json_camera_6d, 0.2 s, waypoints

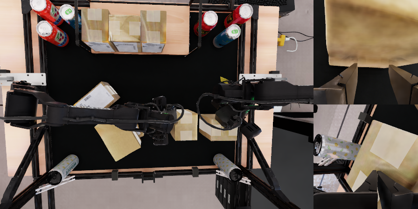R 260 88 626, -10 70 70, -48 -65 59, 0. L 50 74 690, 55 20 81, 3 97 -26, 34. Camera 751, 7 8 -99
{"right": {"position": [0.260, 0.088, 0.626], "rotation": [-0.871, 0.281, -0.403, -0.482, -0.652, 0.586], "gripper": 0.000}, "left": {"position": [0.050, 0.074, 0.690], "rotation": [0.832, -0.167, -0.528, 0.030, 0.965, -0.259], "gripper": 0.034}}

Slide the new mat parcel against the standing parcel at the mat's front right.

{"right": {"position": [0.260, 0.088, 0.626], "rotation": [-0.874, 0.287, -0.391, -0.477, -0.656, 0.585], "gripper": 0.000}, "left": {"position": [0.089, 0.077, 0.691], "rotation": [0.833, -0.165, -0.529, 0.030, 0.967, -0.255], "gripper": 0.035}}
